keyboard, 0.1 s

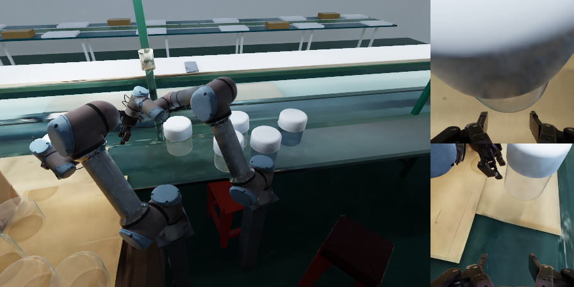R -510 788 1057, -48 87 -12, -36 -7 93, 60. L -811 896 929, -24 86 44, 97 17 19, 60. Camera 969, 0 61 79, 100 0 0

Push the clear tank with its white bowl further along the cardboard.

R> d6 r1 x1 L> d3 f1 w1 q2
